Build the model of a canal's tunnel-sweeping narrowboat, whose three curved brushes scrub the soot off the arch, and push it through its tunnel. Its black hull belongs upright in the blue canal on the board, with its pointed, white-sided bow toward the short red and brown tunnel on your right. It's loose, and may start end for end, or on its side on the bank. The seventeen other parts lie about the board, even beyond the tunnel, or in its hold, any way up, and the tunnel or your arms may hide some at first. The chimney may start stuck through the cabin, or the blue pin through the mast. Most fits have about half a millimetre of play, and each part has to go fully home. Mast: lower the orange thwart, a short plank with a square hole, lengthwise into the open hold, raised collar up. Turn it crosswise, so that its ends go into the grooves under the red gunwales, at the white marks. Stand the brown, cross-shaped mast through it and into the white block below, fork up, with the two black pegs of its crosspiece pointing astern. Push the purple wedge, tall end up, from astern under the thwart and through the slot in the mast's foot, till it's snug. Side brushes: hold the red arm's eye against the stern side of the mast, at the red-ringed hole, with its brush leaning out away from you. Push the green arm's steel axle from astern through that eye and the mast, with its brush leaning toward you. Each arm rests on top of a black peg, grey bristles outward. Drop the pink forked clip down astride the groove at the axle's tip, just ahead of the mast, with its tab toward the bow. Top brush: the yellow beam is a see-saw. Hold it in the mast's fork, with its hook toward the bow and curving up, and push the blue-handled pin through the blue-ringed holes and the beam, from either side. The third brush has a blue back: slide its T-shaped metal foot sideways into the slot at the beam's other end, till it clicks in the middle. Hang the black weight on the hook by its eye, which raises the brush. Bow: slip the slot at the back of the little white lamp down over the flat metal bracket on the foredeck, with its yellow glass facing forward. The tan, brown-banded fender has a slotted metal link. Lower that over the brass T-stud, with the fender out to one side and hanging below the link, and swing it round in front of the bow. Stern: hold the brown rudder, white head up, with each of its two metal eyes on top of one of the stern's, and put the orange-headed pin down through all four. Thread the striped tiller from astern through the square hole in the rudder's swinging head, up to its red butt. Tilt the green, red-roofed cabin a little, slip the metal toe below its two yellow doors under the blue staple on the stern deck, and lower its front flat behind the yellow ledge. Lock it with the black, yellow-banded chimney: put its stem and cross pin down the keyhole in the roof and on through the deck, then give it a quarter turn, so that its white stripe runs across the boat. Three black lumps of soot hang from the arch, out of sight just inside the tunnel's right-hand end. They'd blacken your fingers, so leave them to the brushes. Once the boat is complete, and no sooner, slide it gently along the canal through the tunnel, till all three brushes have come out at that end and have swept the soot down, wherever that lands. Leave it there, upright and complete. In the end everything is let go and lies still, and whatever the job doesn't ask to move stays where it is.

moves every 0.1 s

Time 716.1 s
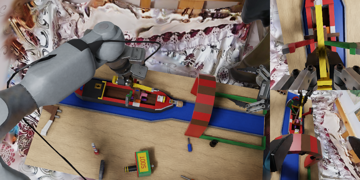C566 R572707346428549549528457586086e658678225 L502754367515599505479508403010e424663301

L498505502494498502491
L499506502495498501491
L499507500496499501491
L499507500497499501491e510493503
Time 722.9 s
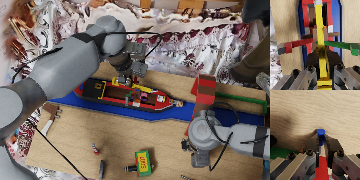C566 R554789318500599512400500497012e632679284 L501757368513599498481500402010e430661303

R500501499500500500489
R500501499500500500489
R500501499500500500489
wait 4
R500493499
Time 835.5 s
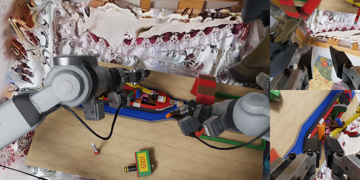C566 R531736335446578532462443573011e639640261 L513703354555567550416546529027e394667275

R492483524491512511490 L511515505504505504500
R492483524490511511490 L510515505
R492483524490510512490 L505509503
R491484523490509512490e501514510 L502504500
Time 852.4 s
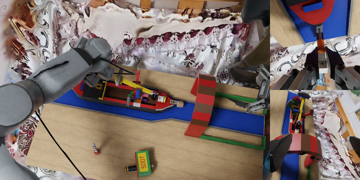C566 R572707346428550548528457586088e657674226 L441767380451585520464501407012e432653302

hold
hold
hold
hold
L500500500
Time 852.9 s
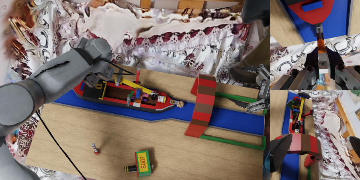C566 R572707346428550548528457586088e657674226 L441767380451585520464501407012e433652302

L500502500
L500504500
L500507500
L500507500
L500506500
L500506500
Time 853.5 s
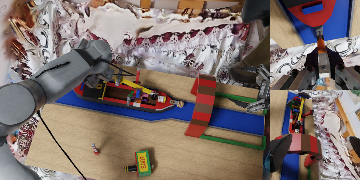C566 R572707346428550548528457586088e657674226 L441769380451585520464501407012e433653303

L500506500
L500506500
L499505500
L499505500
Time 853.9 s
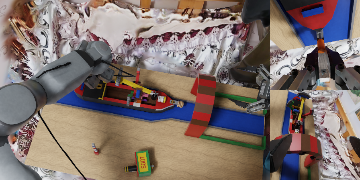C566 R572707346428550548528457586088e657674226 L441771380451585520464501407012e433654303

L500504500
L500505500
L500505500
L500505500
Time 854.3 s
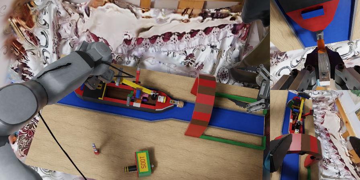C566 R572707346428550548528457586088e657674226 L441772380451585520464501407012e434655303

L500505500
L500505500e505499501
L500505500e505498501
L499503500
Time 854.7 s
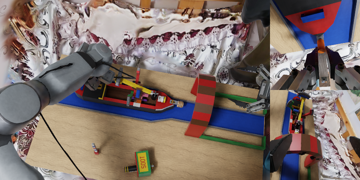C566 R572707346428550548528457586088e657674226 L441774380451585520464501407012e435655304

L499503500
L500504500
L500504500
L500504500
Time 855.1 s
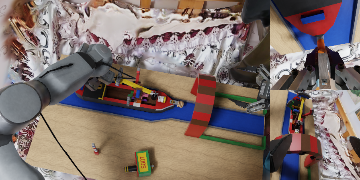C566 R572707346428550548528457586088e657674226 L441775380451585520464501407012e435656304

L500502500
hold
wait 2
L500502500500499499490
L500502501
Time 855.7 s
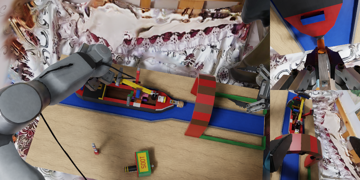C566 R572707346428550548528457586088e657674226 L441776380451585520464501407012e435656304

L500501501
hold
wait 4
L500500500500500500515
L500500499500500500515
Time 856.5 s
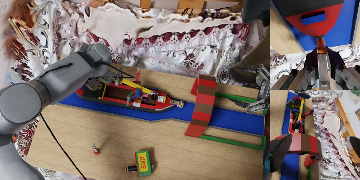C566 R572707346428550548528457586088e657674226 L441776380451585520464501407017e435656304

L500500499500500500512
hold
hold
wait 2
L502495500
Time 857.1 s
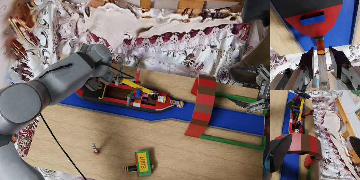C566 R572707346428550548528457586088e657674226 L441776380451585520464501407025e435656304

L504491499
L507486498
L510483497
L510484498
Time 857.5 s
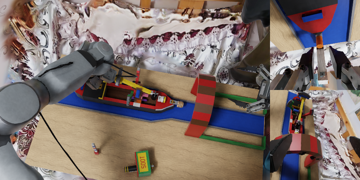C566 R572707346428550548528457586088e657674226 L443771379451585520465501406025e435653303

L509486499
L505493499
L502497500
hold
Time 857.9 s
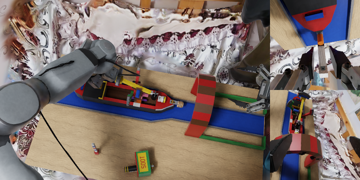C566 R572707346428550548528457586088e657674226 L445768379451585520464501407025e435651302

hold
R493506496498499497500 L503492496499499496500
R487512491496498495500 L505484492499498493500
R479517485495497493500 L506476488499497490500
R476520483494497492500 L509476482499498488500
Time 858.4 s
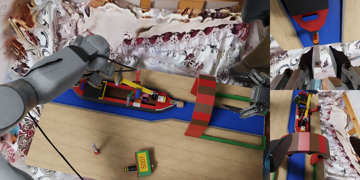C566 R567712343431558544523460589088e657673228 L447762374460590517468503405025e429647298

R472521481494496492500 L510475481499498487500
R481513487496497495500 L507484488499499492500
R482514487496497495500 L507486487499498493500
R479518485495498494500 L510486479498498490500
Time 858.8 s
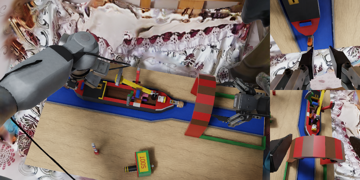C566 R559719337435566538517464592088e657670232 L450755368472595514471506404025e420644291

R473521480495497493500 L510480477499497488500
R481516485497498496500 L508486484500498492500
R481516485497497496500 L509488482499499492500
R479520484495498494500 L511489476498498489500
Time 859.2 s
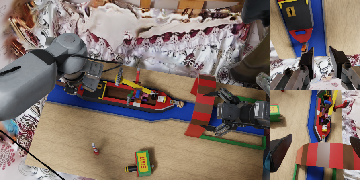C566 R551725331439572533512468594088e656667237 L454750360485598512476508403025e411643284

R473522480494497494500e495495523 L511485474499497488500
R481515485496498496500e497500516 L508490482499498492500e485496482
R481515486497498496500 L509492480499499492505e485498482
R478518485496498495500 L509493474499498490505
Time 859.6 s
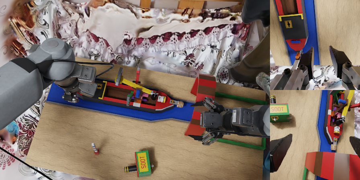C566 R542732325444578527508472596088e654665245 L458746351499599510480510402027e403643275

R473522479495496494500 L511492470499497488500
R483516486497497496500 L509493480499499492500
R483516486496498496500 L510495480499499492500
R480520485495499494500 L512496474499498490500
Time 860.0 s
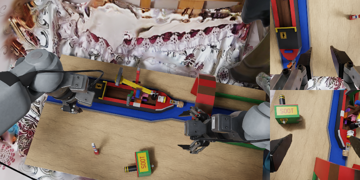C566 R535739319449583521503477597088e650661254 L462744341512599509485511402029e395647266

R474524480495497493500 L513497469498497489500
R483516486497497496500e485482523 L510497479499498492500
R483516486496497496500e482479524 L509499480499499492500
R482521487496498494500 L512500475499498490500
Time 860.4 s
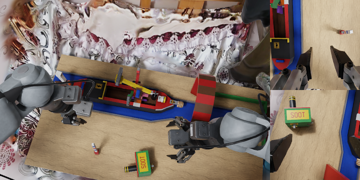C566 R526747313454587515498482598088e642655266 L466743332525597508489511401029e388653257

R478525484495497493500 L514502470499497488500
R485517488496498495500e476484526 L510501479499498492500
R485518490496498495500e470480528 L510504479499499492500
R484523491495498492500 L512506476499498489500
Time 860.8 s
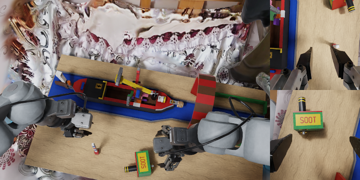C566 R519755307461592508494489599088e631650278 L471744323537592509494512401029e383660247

R481528487494496491500 L514509469497497487500
R487518493497498495500 L509507479497498492500
R491517496496498495500e467486520 L511510479498498492500
R491522496495498493500e456482523 L515514475499497488500
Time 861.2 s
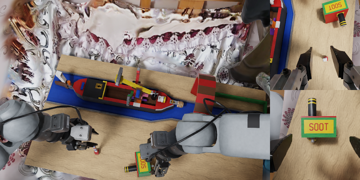C566 R514763303469595500489496599088e617647289 L476746315550586509499511401029e380669238

R493522499496498492500 L514517471497498488500
R496517501498499496500 L514519473496498487500
R497514501e480492507 L516522476497497486500
R498512501e480486504 L513523477496496488500
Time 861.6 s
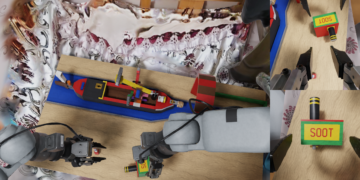C566 R511770302473596497488500599088e606644294 L482753305565575509505508400029e378677228

R502506502 L514525480496497488500
R503502503 L515529483497497487500
Re485482498 L511531483496497489500
Re480477497 L508529487496497491500
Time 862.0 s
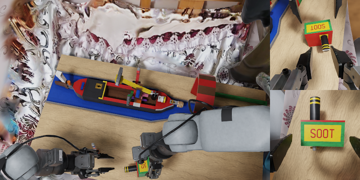C566 R511771302473596497488500599088e601639294 L489762300577563511510505401029e378677228

R503500503 L507525493497498493500
R502500502 L504523494497498494500
Re487487498 L503519495498499495500
Re483484497 L502517495498499497500
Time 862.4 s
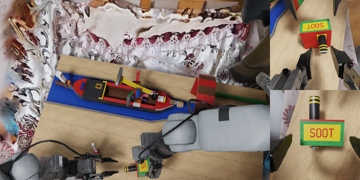C566 R511771302474597497488500599088e598636293 L491769299582556512512502401029e379674236

R502500502 L502513496498499498500e502504510
L502510497e501505507
L502508500499499498500
L502507500
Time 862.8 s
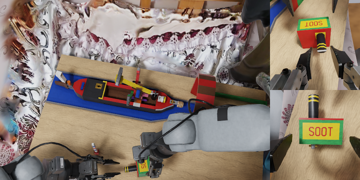C566 R512771303474597497488500599088e596634293 L493772298584553512513501401029e380675240

Re491492498 L502508499499500499500
Re491492498 L502508499499500498500
L501507499
L499506498
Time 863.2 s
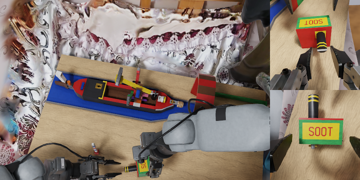C566 R512771303474597497488499599088e594632292 L494774299585552512514500401029e380675244

L500502499
L499502499
L499502499
hold
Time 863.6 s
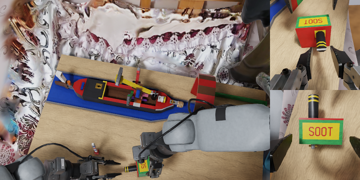C566 R512771303474597497488500599088e594632292 L493775298585552512514500401029e380675244

hold
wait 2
R499504500
R497509500
R497513499
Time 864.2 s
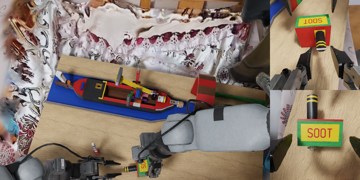C566 R511773303474597498488499599088e593633293 L493775298585552511514500401029e380675244

R497512499
R498510499
R498509499
R499506499
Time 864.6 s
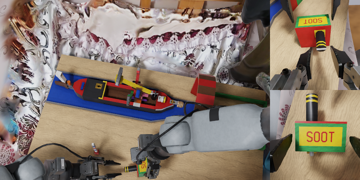C566 R510776303474597497488499599088e591636296 L493775298585552511514500401029e380675244

R499506499e503509504
R498506500e503510504
R497506499
R498506499
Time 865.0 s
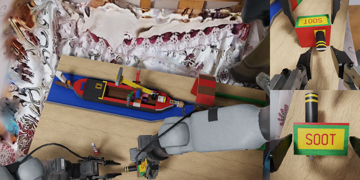C566 R509779303474597497488499599088e592638297 L493775298585552511514500401029e380675244

R499504499499500500460
R499502499499500500460
R500500500500500500460
R500500499500499500460
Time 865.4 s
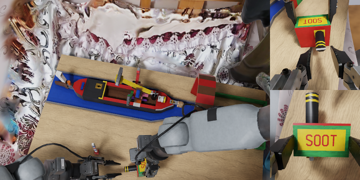C566 R509779303474597497488500599076e591639297 L493775298585552511514500401029e380675244

R500500499500499500460
R500500499500500500460
hold
hold
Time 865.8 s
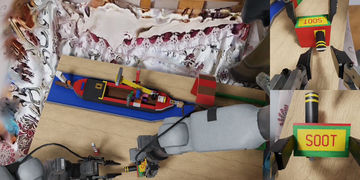C566 R509779303474597497488500599076e591639297 L493775298585552511514500401029e381675245

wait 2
L504502501500500500506
L508504501500500500506
L510506500499500500505
L510505501
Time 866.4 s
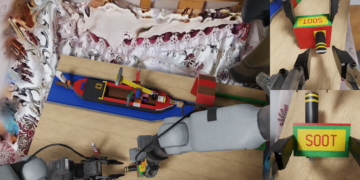C566 R509779303474597497488500599076e591639297 L496777298585552511514499401034e382675249

L509504501
L508503501
L505502501
L504501502
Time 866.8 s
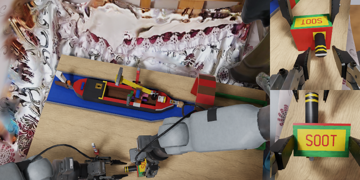C566 R509779303474597497488500599076e592639297 L499778299585552511514499401035e383676253

L505502502
L506502502
L506502501
L503500501500500500466
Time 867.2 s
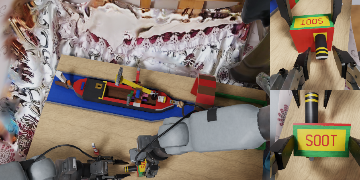C566 R509779303474597497488500599076e592639297 L501780299585552511514499401029e384676256

L501499501500500500466
L501499501500500500477
L501499501500500500483
L501499501500500500483
L501499501500500500483
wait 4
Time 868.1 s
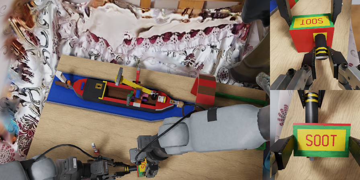C566 R509779303474597497488500599076e592639297 L501780299584552511514498401019e384676256

hold
L499499501
hold
L497499500
L496500500
L495500500
L494500500501500500490
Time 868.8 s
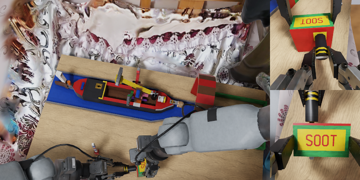C566 R509779303474597497488500599076e592639297 L500779299585552511513499401019e384676255

L493500500502501500490
L493500500
L493501500
L493501500
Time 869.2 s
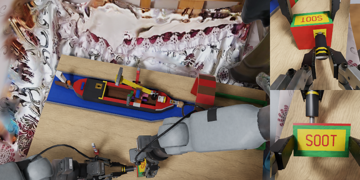C566 R509779303474597497488500599076e592639297 L498779299585552511512500401019e383676253

L492501500
L492500500
L492500500
L492501500
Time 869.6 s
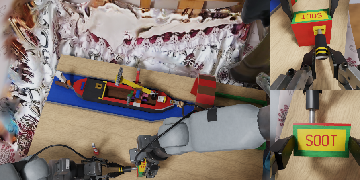C566 R509779303474597497488500599076e592639297 L495779298585552511512500401019e382676251

L492501500
L492500500
L492500500
L492500500
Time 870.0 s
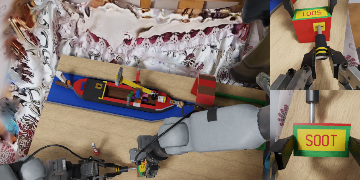C566 R509779303474597497488500599076e592639297 L493779298585552511512500401019e382676249

L492501499
L492501499
L492501500
L492501500
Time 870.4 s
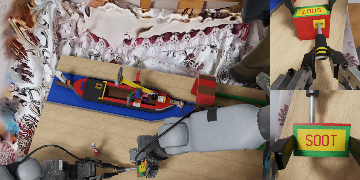C566 R509779303474597497488500599076e592639297 L490779298585552511512500401019e381676247

L492501499e497503489
L492501499e497503489
L492501499
L492501499
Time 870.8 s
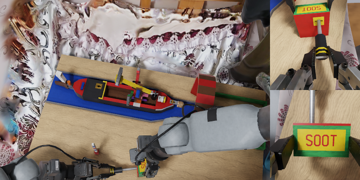C566 R509779303474597497488500599076e592639297 L488779297585552511512500401019e380676244

L492501499
L492501500
L492501500
L492501499
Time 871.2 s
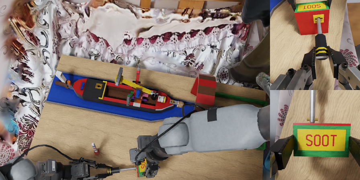C566 R509779303474597497488500599076e592639297 L486779297585552511512500401019e380676242

L493501499
L495501499
L497501499
L498501499
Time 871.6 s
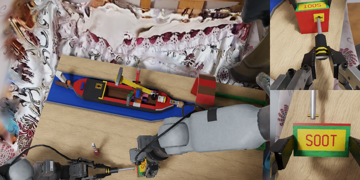C566 R509779303474597497488500599076e592639297 L484779297585552511513500401019e380676240

L498502499
L498502499
L499501499
L499501499
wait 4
R500494500
R500487500
